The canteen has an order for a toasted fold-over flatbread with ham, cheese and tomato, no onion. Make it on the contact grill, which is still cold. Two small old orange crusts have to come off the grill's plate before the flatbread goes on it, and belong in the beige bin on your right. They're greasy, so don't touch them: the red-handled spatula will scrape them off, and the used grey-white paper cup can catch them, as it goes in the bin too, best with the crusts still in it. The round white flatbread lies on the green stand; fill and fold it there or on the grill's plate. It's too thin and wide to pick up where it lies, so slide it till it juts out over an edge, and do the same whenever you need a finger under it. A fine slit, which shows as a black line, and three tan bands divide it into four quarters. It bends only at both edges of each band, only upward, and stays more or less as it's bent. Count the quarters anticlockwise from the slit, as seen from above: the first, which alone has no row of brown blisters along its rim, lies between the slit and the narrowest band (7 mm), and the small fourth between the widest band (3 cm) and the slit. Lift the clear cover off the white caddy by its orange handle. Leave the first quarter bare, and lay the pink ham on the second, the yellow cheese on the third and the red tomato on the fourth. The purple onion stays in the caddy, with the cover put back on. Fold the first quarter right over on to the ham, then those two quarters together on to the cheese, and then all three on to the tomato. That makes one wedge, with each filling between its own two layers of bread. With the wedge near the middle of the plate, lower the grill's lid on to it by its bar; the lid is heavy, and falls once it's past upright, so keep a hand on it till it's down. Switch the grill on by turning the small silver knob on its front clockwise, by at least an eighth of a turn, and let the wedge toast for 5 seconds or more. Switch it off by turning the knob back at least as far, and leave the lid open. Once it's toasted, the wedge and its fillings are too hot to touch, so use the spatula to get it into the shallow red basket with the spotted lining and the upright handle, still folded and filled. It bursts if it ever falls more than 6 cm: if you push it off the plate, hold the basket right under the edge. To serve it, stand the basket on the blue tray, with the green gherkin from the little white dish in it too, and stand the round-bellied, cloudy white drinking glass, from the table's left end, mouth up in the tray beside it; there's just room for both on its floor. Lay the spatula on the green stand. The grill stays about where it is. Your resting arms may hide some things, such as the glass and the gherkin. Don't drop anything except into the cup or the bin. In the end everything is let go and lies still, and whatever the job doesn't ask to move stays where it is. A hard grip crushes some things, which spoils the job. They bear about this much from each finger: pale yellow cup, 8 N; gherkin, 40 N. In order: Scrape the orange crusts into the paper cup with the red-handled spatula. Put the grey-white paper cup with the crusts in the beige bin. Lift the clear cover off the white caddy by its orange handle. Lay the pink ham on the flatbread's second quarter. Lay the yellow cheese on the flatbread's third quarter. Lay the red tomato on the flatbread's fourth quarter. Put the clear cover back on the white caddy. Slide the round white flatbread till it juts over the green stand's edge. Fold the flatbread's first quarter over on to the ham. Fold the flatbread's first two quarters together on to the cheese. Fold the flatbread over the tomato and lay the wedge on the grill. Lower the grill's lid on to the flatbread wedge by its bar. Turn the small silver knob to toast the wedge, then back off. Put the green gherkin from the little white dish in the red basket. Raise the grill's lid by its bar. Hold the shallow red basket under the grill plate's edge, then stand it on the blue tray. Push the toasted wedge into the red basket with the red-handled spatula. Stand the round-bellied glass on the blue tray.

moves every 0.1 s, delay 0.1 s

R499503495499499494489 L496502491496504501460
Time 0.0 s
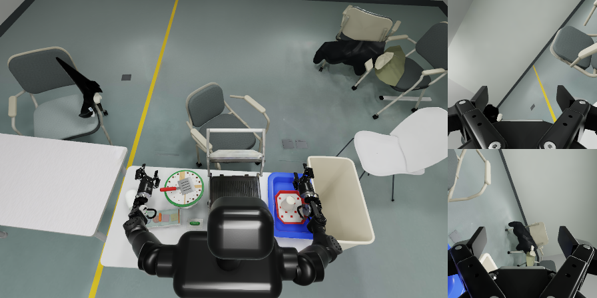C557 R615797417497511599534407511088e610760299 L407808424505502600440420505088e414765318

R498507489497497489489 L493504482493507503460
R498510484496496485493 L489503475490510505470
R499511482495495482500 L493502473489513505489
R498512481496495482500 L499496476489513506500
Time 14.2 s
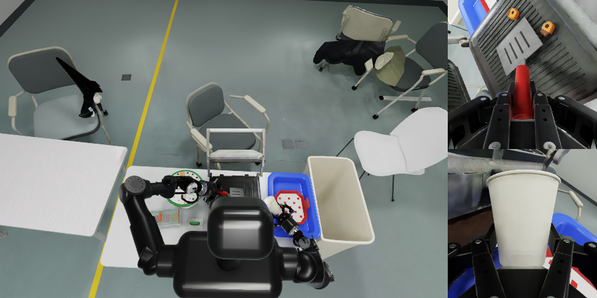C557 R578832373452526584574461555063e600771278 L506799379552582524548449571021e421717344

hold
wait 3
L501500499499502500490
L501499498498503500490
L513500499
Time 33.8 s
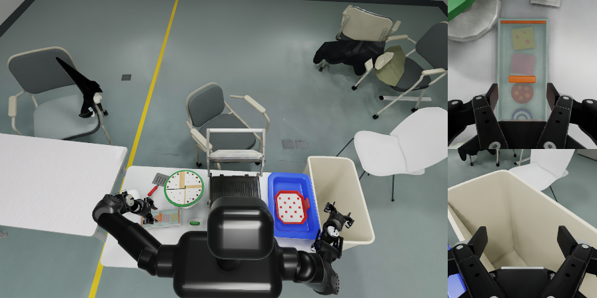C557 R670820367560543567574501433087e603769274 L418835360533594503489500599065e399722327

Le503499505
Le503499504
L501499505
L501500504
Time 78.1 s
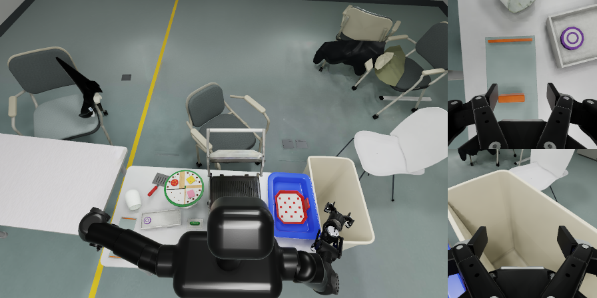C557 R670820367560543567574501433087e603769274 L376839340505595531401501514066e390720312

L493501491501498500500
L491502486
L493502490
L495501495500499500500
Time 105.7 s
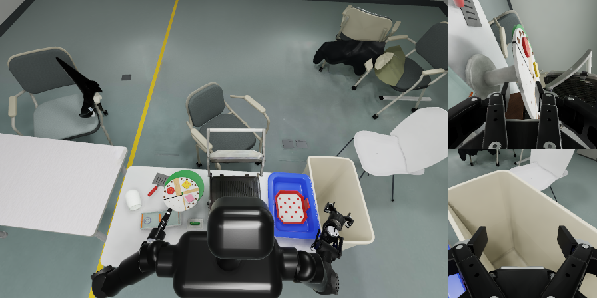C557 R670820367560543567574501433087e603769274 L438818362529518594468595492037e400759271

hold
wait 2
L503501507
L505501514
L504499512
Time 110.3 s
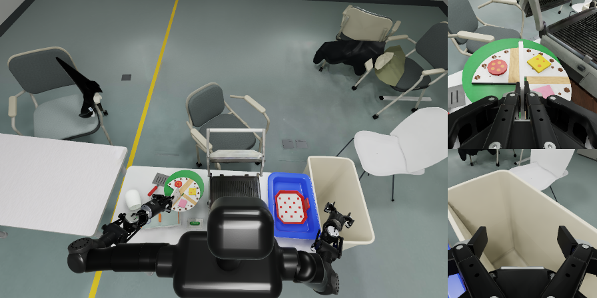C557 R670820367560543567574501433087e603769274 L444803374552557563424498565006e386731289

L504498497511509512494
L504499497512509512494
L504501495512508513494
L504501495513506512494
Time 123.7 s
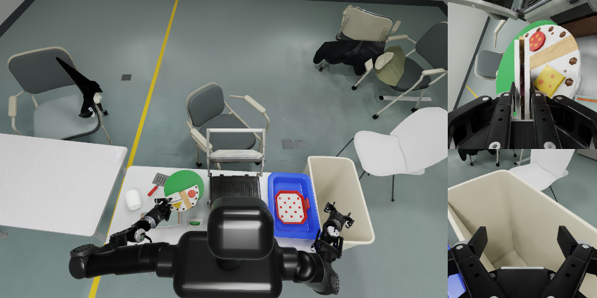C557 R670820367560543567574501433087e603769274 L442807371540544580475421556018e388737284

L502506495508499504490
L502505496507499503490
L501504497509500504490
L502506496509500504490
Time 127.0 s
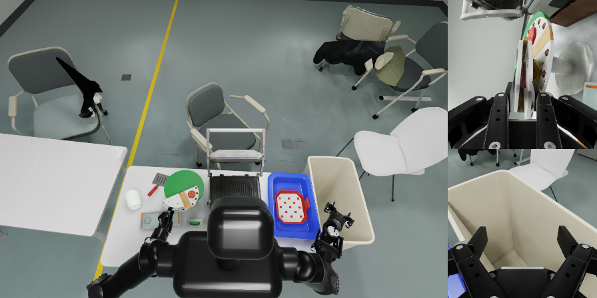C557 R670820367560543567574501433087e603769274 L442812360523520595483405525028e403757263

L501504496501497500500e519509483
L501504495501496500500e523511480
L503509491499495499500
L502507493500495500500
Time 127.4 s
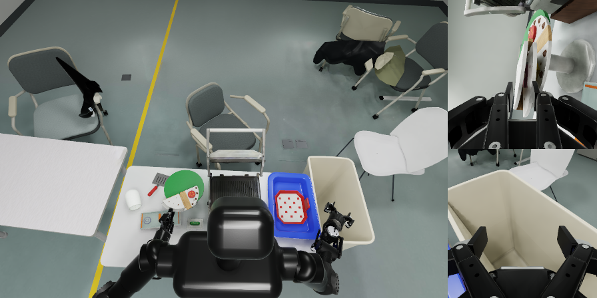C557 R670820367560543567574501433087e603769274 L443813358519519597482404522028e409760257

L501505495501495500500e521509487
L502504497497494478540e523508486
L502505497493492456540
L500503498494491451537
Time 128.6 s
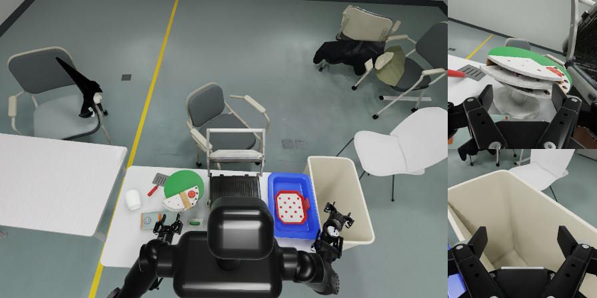C557 R670820367560543567574501433087e603769274 L443815357514517597411546505077e415763254

L501497501495492448500
L502496501495492446500
L501496501495491447500
L502497500498495471500
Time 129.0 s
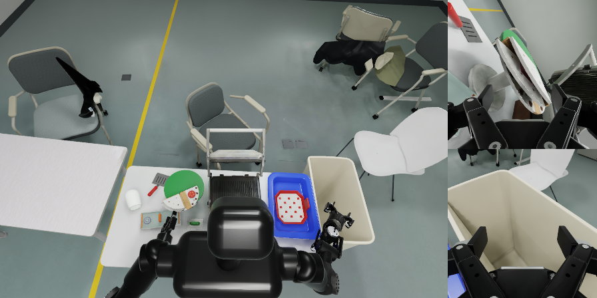C557 R670820367560543567574501433087e603769274 L443814357515517597468594489077e415763254

L501498499501499493500
hold
hold
hold
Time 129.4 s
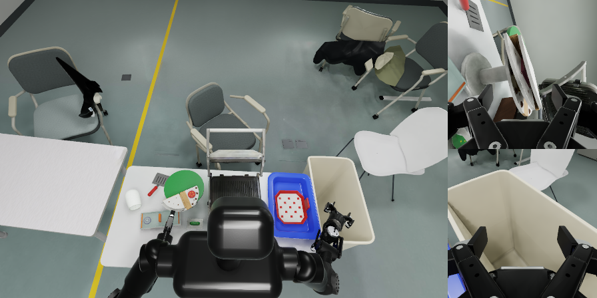C557 R670820367560543567574501433087e603769274 L443814357515516598474596489077e416763253

hold
hold
hold
L501499510
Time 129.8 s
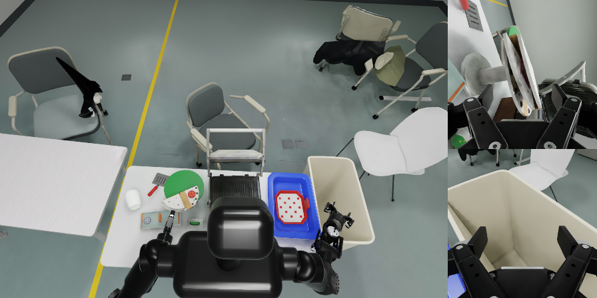C557 R670820367560543567574501433087e603769274 L443814357515515598474596489077e416763254

L502499519
L502499515
L502499513
L502501514
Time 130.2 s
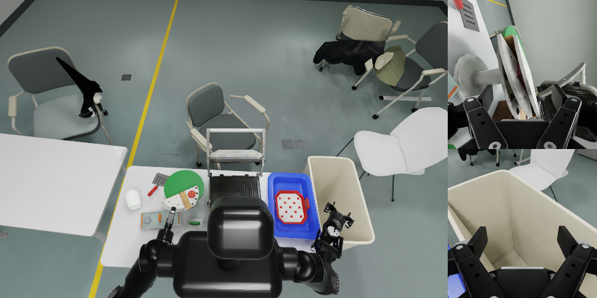C557 R670820367560543567574501433087e603769274 L444813363515515598474596489077e416766256

L502500515
L501500510
L502499508
L503498507
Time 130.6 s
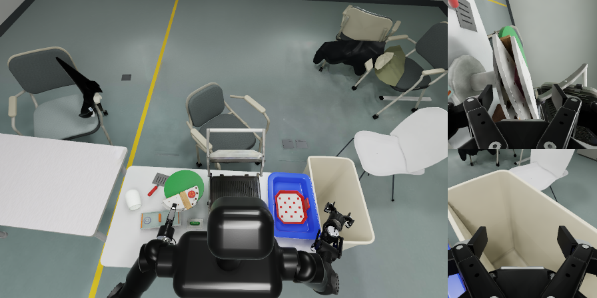C557 R670820367560543567574501433087e603769274 L445813367515515598474596489077e416768259

L503497507
L503497506
L503497506
L503497506
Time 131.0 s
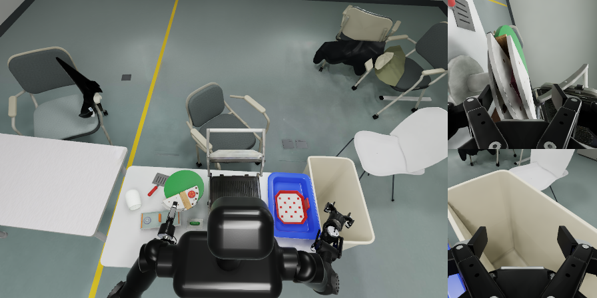C557 R670820367560543567574501433087e603769274 L446812369515515598474596489077e417768260

L503497505
L502498503500499500460
L501499501500499500460
L502499501500500500460
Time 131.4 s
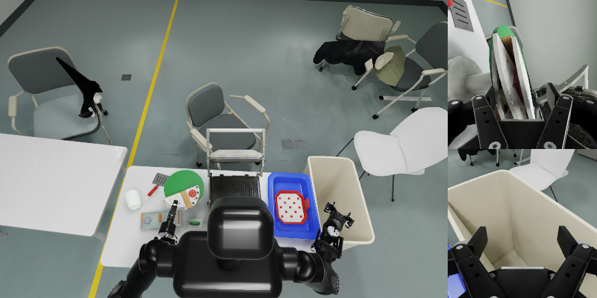C557 R670820367560543567574501433087e603769274 L446812370514515598474596489046e417769260

L501499501500500501460
L501499501500500500466
L501499500500500500471
L501499500500500500471
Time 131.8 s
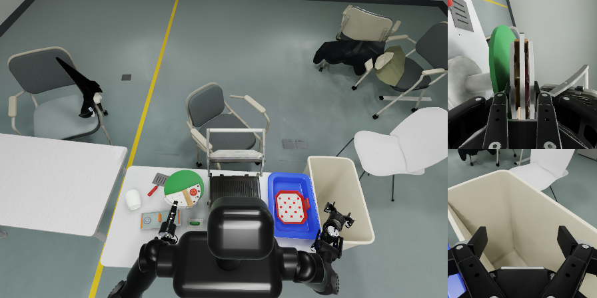C557 R670820367560543567574501433087e603769274 L446812370514516598474596489030e417769260

L500500500500500500471
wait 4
L498498501498504504490
L497496503497508508490
L495493504497512511490
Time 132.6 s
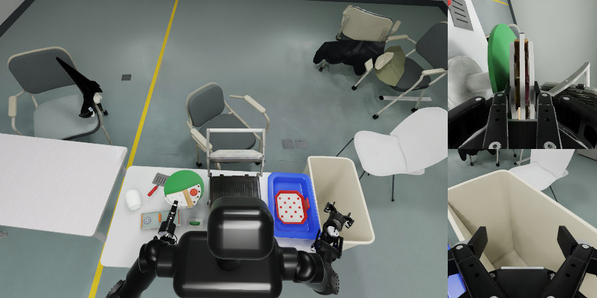C557 R670820367560543567574501433087e603769274 L446811371518519596469594488030e413767262

L494493505497514513490
L493493506497514514490
L494493506497514514490
L496493506498515514490
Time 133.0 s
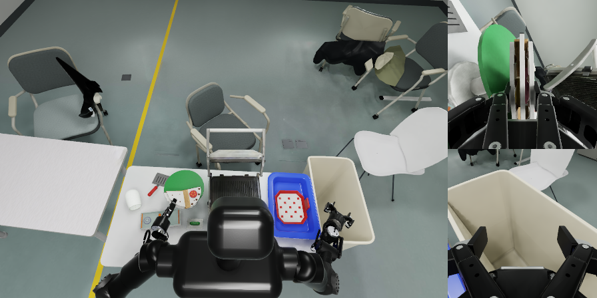C557 R670820367560543567574501433087e603769274 L444809373533528590450586492030e403760266

L496493506499515514490
L495494506500514515490
L496494506500514515490
L497494506500513514490
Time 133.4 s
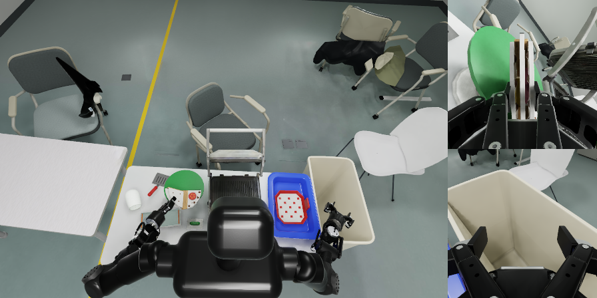C557 R670820367560543567574501433087e603769274 L444807374545536582434575504030e396752273

L497494506501513515490
L498495506502513515490
L498495505503513515490
L499496504504512515490
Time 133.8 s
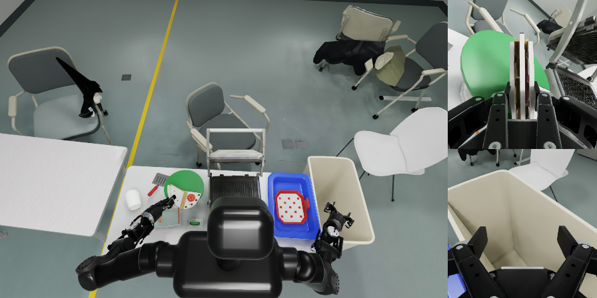C557 R670820367560543567574501433087e603769274 L443805376551544574422559519030e391747279

L500496504504512515490
L500496503504513514490
L500495504505513514490
L500497503506513513490
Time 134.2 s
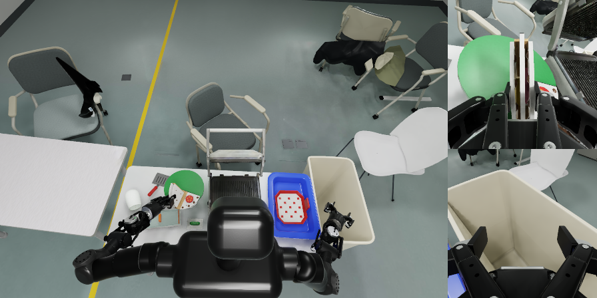C557 R670820367560543567574501433087e603769274 L444804377554550567416540538030e389743283

L501497503506513513490
L500497502507511514490
L501496501509511513490
L503496499509511513490
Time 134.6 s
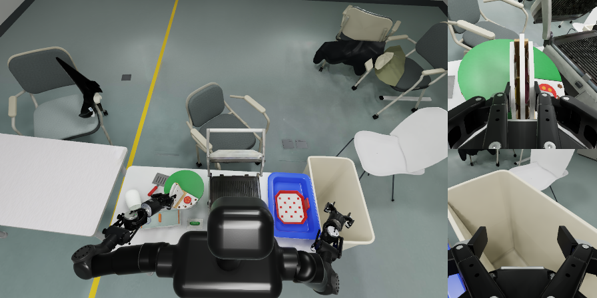C557 R670820367560543567574501433087e603769274 L444804377556554563419519555030e388740286

L502497499509511513490
L502496499510511513490
L502497499510510512490
L502498499510510511490
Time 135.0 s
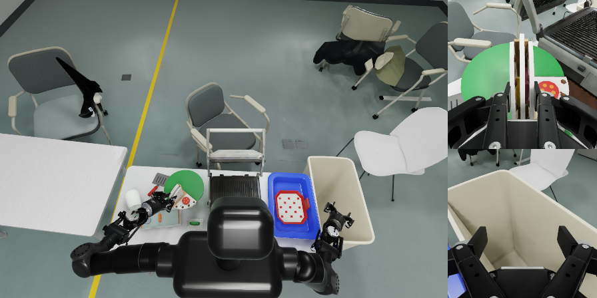C557 R670820367560543567574501433087e603769274 L445803376556555562428496569030e388738287

L500499498511510511490
L500499497512509512490
L499501496512507512490
L502500494513507511490
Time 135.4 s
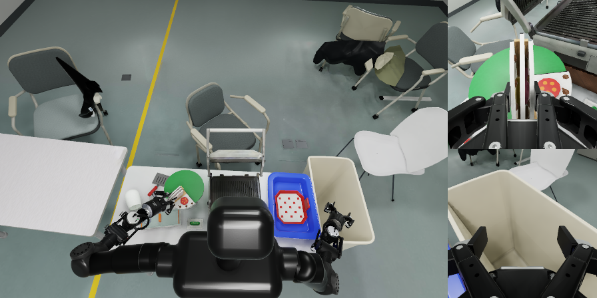C557 R670820367560543567574501433087e603769274 L446803375556552564440471575030e387737286

L503501493513506511490
L503502493513505511490
L504502492514505510490e500501497
L504503492514505510490
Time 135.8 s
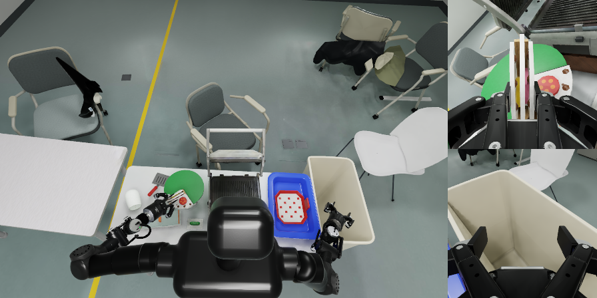C557 R670820367560543567574501433087e603769274 L446804373553547570453447571030e388738284

L503502493515505510490
L503503493515503509490
L503506492515502509490
L503507492515501509490
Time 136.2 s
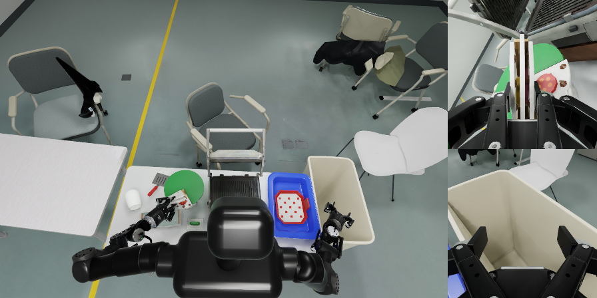C557 R670820367560543567574501433087e603769274 L448804370552537577467425558030e389741282

L503507492514499508490
L502505495508499505490
L502504496507499504490
L501503497509500505490
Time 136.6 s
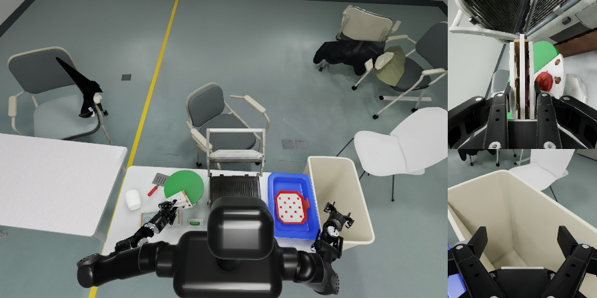C557 R670820367560543567574501433087e603769274 L449806368549529583475414544030e392747278

L502505496508500504490
L501503497507499504490e510514488
L502503497507499504490e512515485
L502506495506499504490
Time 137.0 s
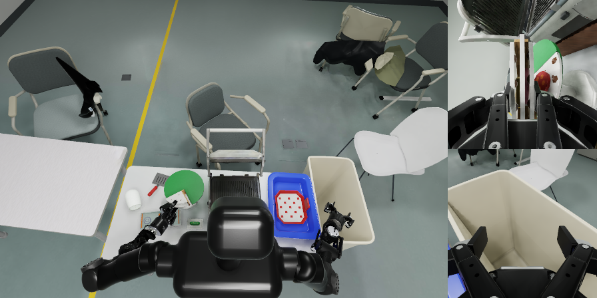C557 R670820367560543567574501433087e603769274 L450808367547522585481408534030e394752275

L501504497505499503490
hold
Le504504494
Le503503495
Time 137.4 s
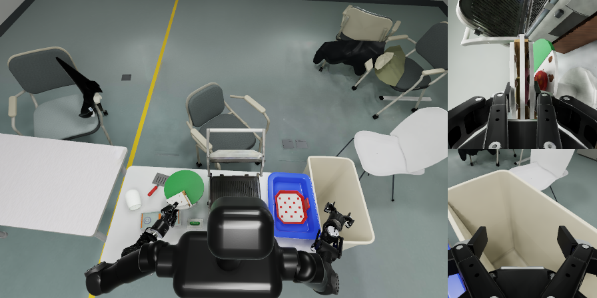C557 R670820367560543567574501433087e603769274 L450808366546519587483406529030e397754273

L500502498
hold
L499499501
hold
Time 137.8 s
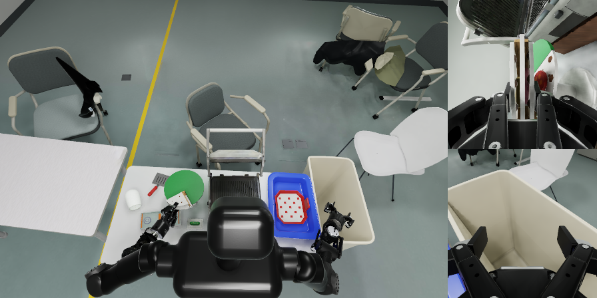C557 R670820367560543567574501433087e603769274 L450809366546519587483406530030e397755272

hold
hold
hold
R496482496 L504487501
R492464492500499499500 L509474503
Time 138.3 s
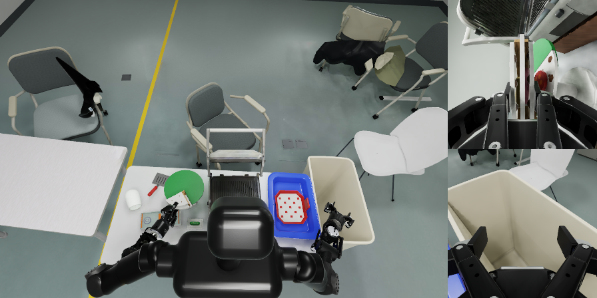C557 R669817366560544567574502433087e604769272 L450807366546520587483406530030e397754272

R486463499499495496460 L515473504
R481471507499491493460 L519480504
R482478510499492494472 L517485504499501499490e504503495
R484486511499492494492 L523490507e508513498
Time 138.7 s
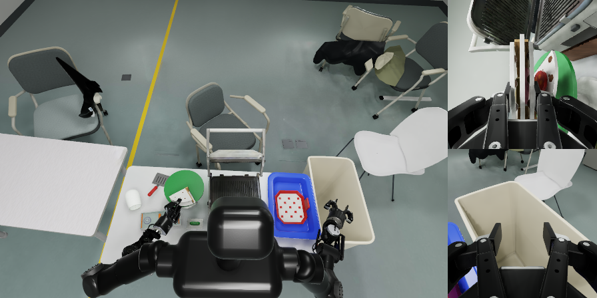C557 R663804368556541572580496440048e605767266 L457798368546520586484406531030e397754272

R483489515499490493500 L532497507498500498490
R482491517499489493500 L537495511
R490493511500494495500 L523494508
R489492512500494495500 L523494508501500498490
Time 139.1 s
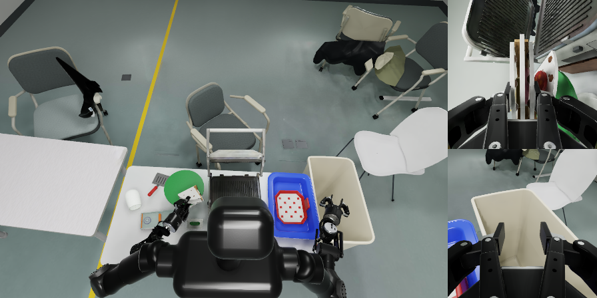C557 R657801374550537578586487450048e607766266 L468798370547521586482407533030e401760273

R484490516500491493500 L530497509499500499490
R480488519500489492500 L537494511
R488493512500494496500 L523494509501501498490
R488492512500494496500 L523495509500501497490
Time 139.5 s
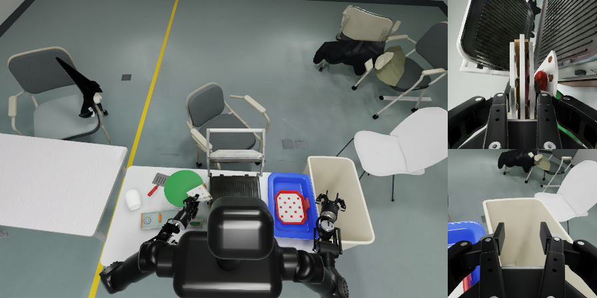C557 R651798379544534583590480460048e609765268 L479797373547522585482408534030e407768277

R483489516500491493500 L530499510
R479487519500490492500 L537496511499500498490
R487491512500494495500 L523495508
R487491511500494495500 L523495508
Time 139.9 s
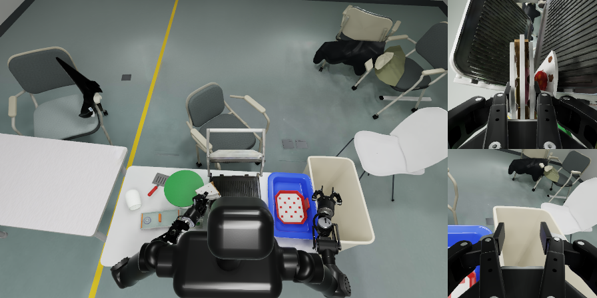C557 R644794385538531587591471471048e611763270 L491797376548523585480409536030e414774282

R482490515500491493500 L530499509499500499490
R478487519500490492500 L537496511
R487491512500494495500 L523495508
R486491511500494495500 L523496508500501498490
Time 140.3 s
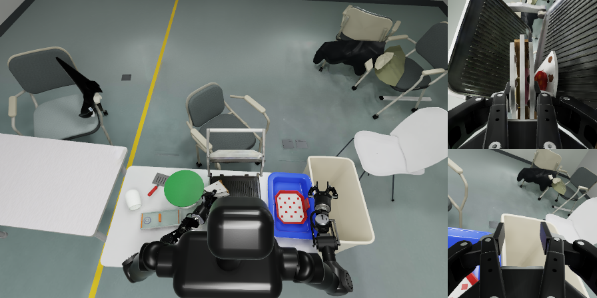C557 R638791391531528591591463481048e613762273 L502797379548524584479409537030e422779287

R480490514500492492500 L530499509498501499490
R476486518500490491500 L537496510
R486491512500494495500 L524494508
R485489513500494494500 L521497506
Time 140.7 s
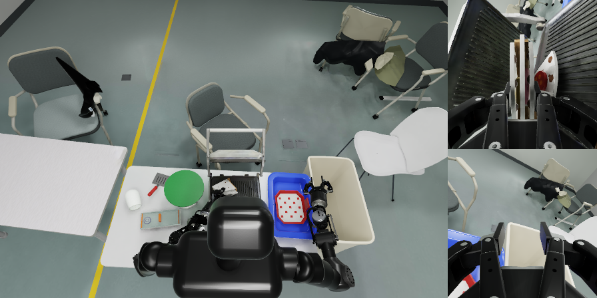C557 R631787397523526594588454491048e614761276 L513797382549525583479410539030e430782292

R477488517499491491500 L524501507499500499490
R477485517500490492500 L525500506
R477485517500490492500 L517501504
R474485518500490490500 L511505502
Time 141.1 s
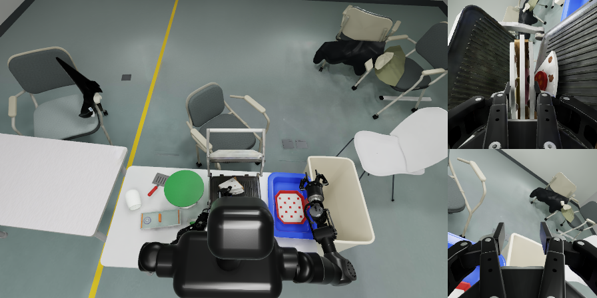C557 R622783403514526596583444503048e616759281 L521799383549526583479411541030e437783295

R477485517500491491500 L508504502
R477485517500491492500 L507504501
R475484518500491490500 L507506501
R477486516500492491500 L506506501e501499507
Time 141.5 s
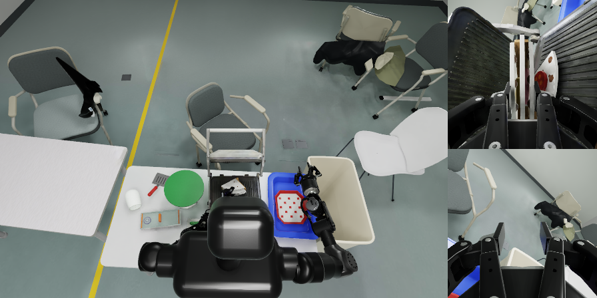C557 R611777410504525597573433514048e618756288 L523802384549526583479411541030e439784296

R477485516499491491500 L504502500500500499514e498499508
R475484517499490490500 L500499502501500500513
R478483516500492491500 L499499501501500500511
R477485515500492491500
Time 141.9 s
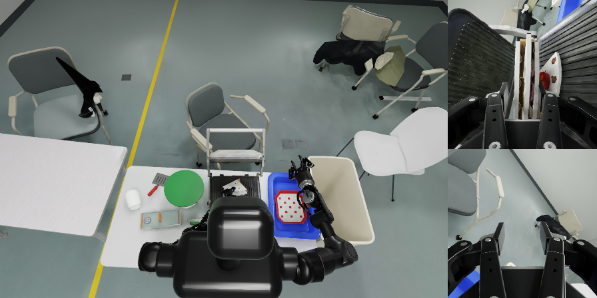C557 R601772417495527596561425525048e619752296 L524803384550526583478411541041e440784297

R474484516499491490500
R476483515500492491500
R476482515500493490500
R473483514499492489500
